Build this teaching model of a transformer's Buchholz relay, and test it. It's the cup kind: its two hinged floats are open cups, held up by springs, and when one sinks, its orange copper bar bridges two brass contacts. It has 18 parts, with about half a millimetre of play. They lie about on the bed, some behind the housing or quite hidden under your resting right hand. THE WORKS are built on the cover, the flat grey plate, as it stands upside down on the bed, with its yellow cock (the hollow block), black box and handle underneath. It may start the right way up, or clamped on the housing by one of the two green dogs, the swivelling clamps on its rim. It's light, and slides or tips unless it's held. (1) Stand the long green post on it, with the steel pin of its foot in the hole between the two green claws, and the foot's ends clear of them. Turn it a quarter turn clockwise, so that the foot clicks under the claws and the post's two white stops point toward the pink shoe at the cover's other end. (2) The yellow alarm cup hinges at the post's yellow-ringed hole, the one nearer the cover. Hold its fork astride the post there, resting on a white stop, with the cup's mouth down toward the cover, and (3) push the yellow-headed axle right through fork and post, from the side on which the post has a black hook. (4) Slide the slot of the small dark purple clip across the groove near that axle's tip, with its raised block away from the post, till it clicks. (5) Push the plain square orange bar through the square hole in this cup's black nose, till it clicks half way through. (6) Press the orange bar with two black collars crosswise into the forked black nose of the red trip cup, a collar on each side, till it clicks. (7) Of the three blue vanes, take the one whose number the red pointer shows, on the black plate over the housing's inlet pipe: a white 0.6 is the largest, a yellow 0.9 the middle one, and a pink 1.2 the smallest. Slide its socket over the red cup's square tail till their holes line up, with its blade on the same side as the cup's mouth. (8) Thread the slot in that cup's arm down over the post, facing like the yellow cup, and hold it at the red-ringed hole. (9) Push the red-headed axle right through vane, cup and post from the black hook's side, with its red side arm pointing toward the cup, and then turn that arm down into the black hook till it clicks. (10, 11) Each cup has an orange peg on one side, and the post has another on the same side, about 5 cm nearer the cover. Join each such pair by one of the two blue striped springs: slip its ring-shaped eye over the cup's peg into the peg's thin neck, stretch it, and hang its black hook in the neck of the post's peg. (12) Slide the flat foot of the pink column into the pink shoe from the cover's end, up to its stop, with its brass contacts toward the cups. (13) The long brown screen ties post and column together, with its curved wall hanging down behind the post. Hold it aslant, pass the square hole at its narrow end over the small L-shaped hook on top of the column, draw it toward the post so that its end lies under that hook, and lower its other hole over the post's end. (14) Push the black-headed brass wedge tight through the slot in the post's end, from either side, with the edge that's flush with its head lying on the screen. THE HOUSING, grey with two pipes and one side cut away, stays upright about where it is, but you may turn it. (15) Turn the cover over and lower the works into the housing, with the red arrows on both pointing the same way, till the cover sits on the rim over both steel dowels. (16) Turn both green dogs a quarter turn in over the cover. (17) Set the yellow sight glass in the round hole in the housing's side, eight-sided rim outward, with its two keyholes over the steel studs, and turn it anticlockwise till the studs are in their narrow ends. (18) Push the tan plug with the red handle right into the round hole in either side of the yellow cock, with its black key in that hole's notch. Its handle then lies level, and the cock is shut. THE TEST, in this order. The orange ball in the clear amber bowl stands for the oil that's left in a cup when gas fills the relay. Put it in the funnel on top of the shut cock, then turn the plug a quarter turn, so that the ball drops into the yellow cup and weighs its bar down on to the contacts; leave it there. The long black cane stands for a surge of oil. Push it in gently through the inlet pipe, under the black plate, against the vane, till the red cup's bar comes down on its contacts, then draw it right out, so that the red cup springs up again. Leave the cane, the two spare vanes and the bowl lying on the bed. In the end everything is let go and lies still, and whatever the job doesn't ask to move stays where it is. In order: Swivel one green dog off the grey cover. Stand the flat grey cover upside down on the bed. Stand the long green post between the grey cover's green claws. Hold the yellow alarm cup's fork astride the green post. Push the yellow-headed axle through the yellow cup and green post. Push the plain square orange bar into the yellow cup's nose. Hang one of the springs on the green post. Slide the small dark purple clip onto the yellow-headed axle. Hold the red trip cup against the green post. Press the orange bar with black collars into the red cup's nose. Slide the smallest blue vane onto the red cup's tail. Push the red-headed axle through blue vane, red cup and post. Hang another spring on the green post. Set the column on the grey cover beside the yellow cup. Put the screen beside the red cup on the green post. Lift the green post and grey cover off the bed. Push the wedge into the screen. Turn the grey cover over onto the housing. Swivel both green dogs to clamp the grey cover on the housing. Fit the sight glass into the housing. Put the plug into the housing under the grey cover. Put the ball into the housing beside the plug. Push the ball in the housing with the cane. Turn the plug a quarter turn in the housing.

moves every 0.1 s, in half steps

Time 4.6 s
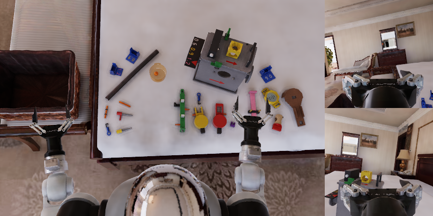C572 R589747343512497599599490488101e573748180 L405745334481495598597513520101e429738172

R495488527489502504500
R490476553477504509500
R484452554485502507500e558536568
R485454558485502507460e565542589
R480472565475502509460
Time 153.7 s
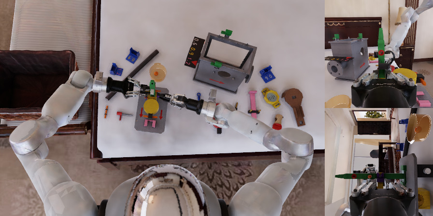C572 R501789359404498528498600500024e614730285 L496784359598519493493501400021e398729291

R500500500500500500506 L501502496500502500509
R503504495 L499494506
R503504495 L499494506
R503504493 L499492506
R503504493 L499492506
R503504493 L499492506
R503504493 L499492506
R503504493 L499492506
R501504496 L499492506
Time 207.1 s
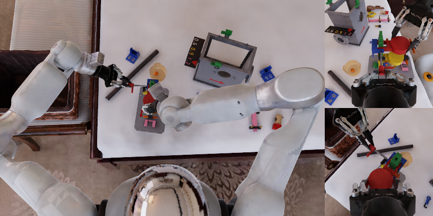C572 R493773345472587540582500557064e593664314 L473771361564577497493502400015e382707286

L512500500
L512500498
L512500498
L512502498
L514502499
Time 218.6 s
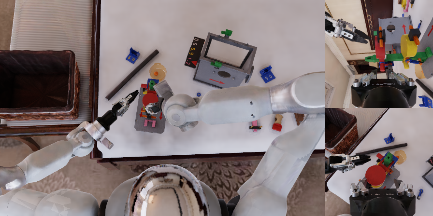C572 R498763342475588540584500554073e599658309 L480771354570494571501600508024e373719255

R540474515498510500460e540504476 L475494489489504498500
R559488521492518500460 L471482500481506496500
R569488527491522498460 L461472510481506496500
R567502532491522496477 L469474508481508496500
R567522528489522496489e528526488 L471476508481508496500
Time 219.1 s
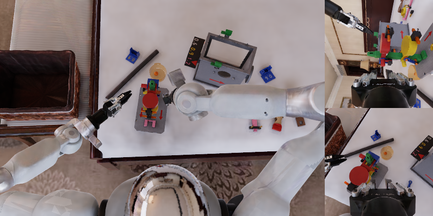C572 R512760348482591537592502539024e608658302 L473769352574504567505599489024e369709251

R569534529489522494500e527536491 L471476508481508496500
R540524515491514498500 L481482508489504498500
R535528513493512497500 L484486509489504498500
R544542516491514496500 L487490505483506495500
R559556519487520494500 L478484511481506496500
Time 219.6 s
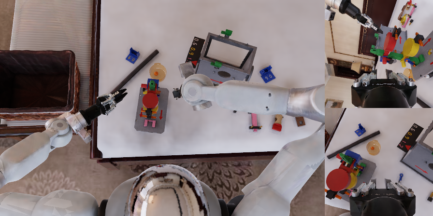C572 R524767354490594532597501526022e611664302 L469767353578511561507596473024e367703250

R539538511491512496500 L485488509489504496500
R534540509491510496500e507532503 L488488511491504498500
R539552511489512494500e505542507 L489494506483506495500
R548564515487516494500 L486488511481506496500
R530542508491510498500 L488490511489504498500
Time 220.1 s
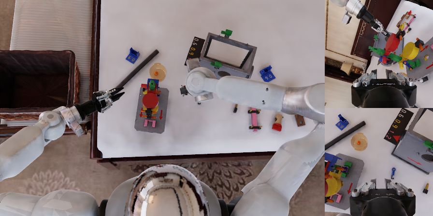C572 R533778358497597525599499515022e611671304 L466765353582517555509591459024e367701250

R528546507493510497500 L490490510489504496500
R530558506491510496500 L491496508483506495500
R538572509486512493500 L490494510481508496500
R525546505491508496500e497538507 L494492509489504498500
R524548506493508497500e499544504 L494492511489504498500
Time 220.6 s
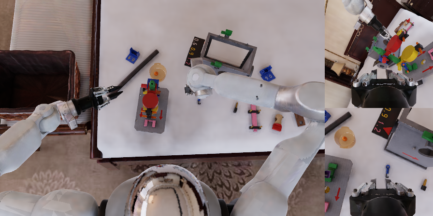C572 R540790360503598519600496507022e609677306 L465765354585522547509583445024e367701251

R525560505491508498500 L497496507483506495500
R532572508489510494500 L496496511480506494500
R521548504493506495500 L498498509489504496500
R521550502493506497500e493540505 L498498511489504498500e506516509
R524562506491506496500e491550506 L499502506483506495500
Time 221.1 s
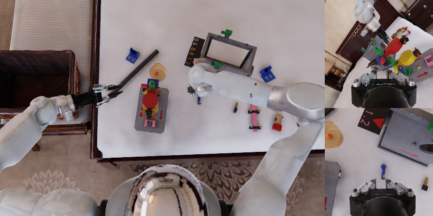C572 R546803363507599512600493500022e607685308 L465765355589525539509573433024e368703254

R529576504489510494500 L500500510480508494500
R517548503493506497500 L500500508489504498500
R506520499 L502500512485506497500
R501506496 L508508509472510493500
R501504496 L511510516470510492500
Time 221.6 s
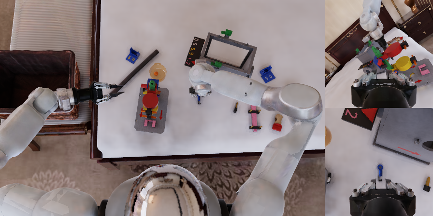C572 R549810364509599508600491497022e605691310 L466767355593527526506558418024e371708261

R501504496 L514514518470510492500e527544542
R501504496 L517520515468512492500e533552544
R501504496e503512495 L520520518468510492500
R501504496e505514495 L524524518468510492500
R501502496 L528524517468510492500
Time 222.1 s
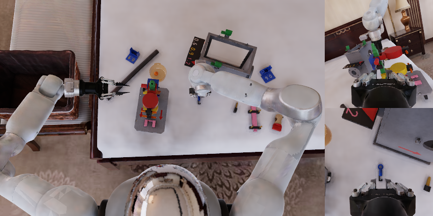C572 R548811363509599508600491497022e605692309 L472772357596525507499530405024e380718273

L534530516470510494500
L534530516475508495500e552546545
L527522515481506496500e543538534
L523518514485502495500
L518516511487502496500
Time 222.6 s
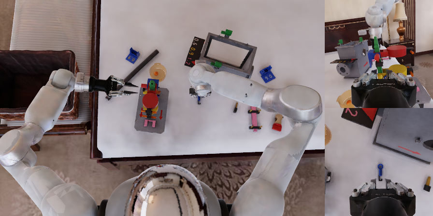C572 R549811363509599508600491497022e605693309 L480778358598521496493511401024e390727283

L516512507489502498500
L512508508492502500500
L510508508494502499500
L512506508493502497500
L511506506493502497500
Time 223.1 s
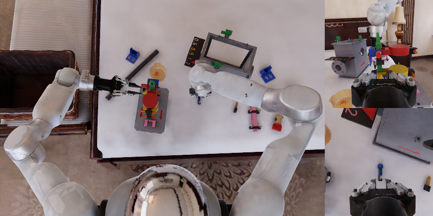C572 R549811363509599508600491497022e605693309 L483781359598519492491504400024e395730287

L509506506494500499500
L505504507
L501500506e502490512
L501496504e500490510
L496498503
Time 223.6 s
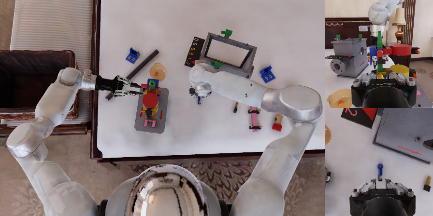C572 R549811363509599508600491497022e605693309 L484782359598519491491501400024e397729289

L497498505
L499498504
L499496504
L500496502
L500496502
L498498502
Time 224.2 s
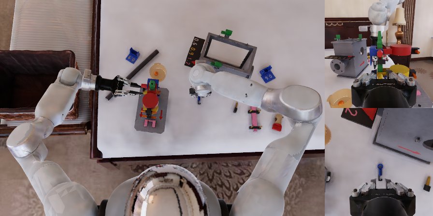C572 R549811363509599508600491497022e605693309 L484782359598519491491501400024e397729289

L496498503
L497498505
L498498502
L498498502
L498496502
L498498502
L498498502
R502520510 L517500503
R505538515 L531502502
R504534509 L528500498
R503530505 L524500497498502498500
R502528508500498498500 L522504498
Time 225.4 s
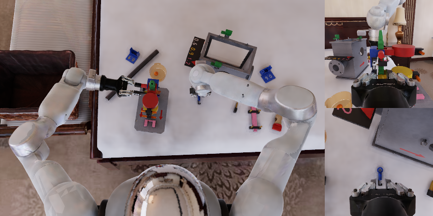C572 R550817366509599508600491498022e603696310 L490782360598519491491501400024e398730290

R501528506 L524504499
R500518502 L512502500
R500514502 L510500498
R500516502 L512502498
R500518500 L514504497
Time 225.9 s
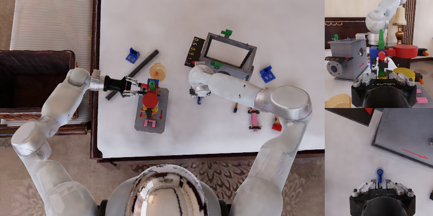C572 R550821367510599508600490498022e602699311 L493783359598518491491501400024e399731291

R500516500 L514502497e502492508
R500516500 L514502499e500490508
R500516500 L512500500
R500512500500500500478 L508498500502500500476
R498504500500500500478 L504498501502500500476
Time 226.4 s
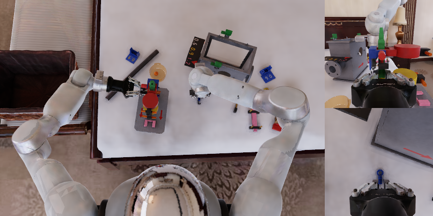C572 R551824367510599508600490498012e601700311 L496784359598518491491501400016e400730292

R498502500500500500487 L500498500500500500484
R498502500500500500491 L500498502500500500485
R498502500500500500491 L500498502500500500484
R498502500500500500491
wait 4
R500502498500500500514
R500502498500500500507
hold
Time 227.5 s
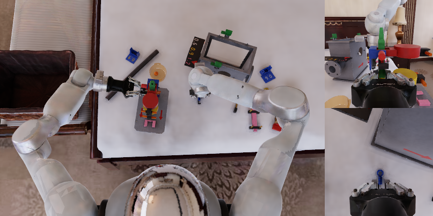C572 R551824367510599508599490498017e601700311 L496784359598519491491501400016e400730292

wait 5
R500504498
R500504498
R500506498
R500506498
R500506498498500500484
R500506498498500500484
R504506497500500500491
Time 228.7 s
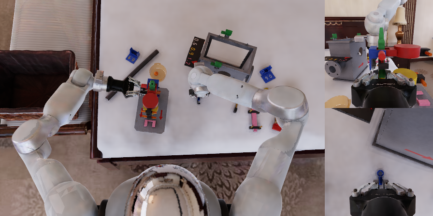C572 R550824367509599508600491499010e600700311 L496784359598519491491501400016e400730292

R504504497500500500491
R505504495500502500491
R505506495
R505506495
R505504495e496496503
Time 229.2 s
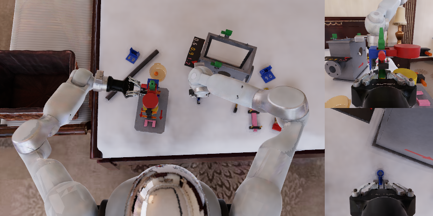C572 R550824367509599509600491498010e600700311 L496784359598519491491501400016e400730292

R505504495e496496503
R505504495
R505506495
R505506495
R505504495
R505504495
R505506495
R505506495
R505504495
R505504495
R505480495
R505456495
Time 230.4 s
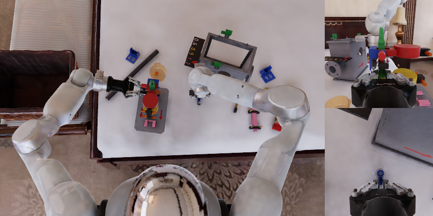C572 R550823366510599508600491498010e601698311 L496784359598519491491501400016e400730292

R503430504
R500420508
R498412509
R500404508
R500436510e518482488
